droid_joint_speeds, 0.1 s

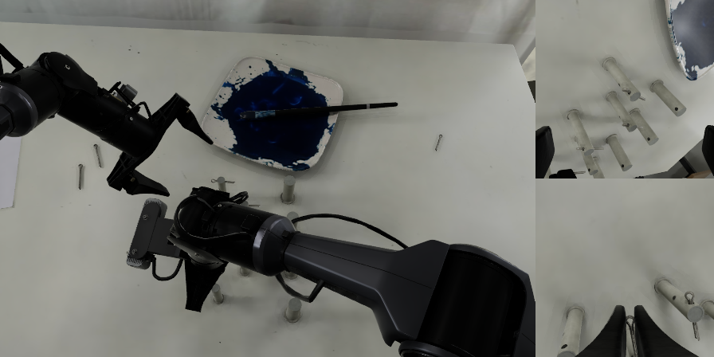R joints 55 118 -89 -9 56 -12, 228 81 71, 19 8 -98, 97 -19 17, 5. L joints -6 112 -75 -46 64 -23, 360 128 124, -1 -61 -79, 61 -63 48, 100. Camera 4 0 716, 49 -1 -87, 2 -100 2

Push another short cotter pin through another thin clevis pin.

[-0.03, -0.02, 0.03, 0.00, -0.02, -0.03, 0.98, 0.00, 0.00, 0.00, 0.00, 0.00, 0.00, 0.00]
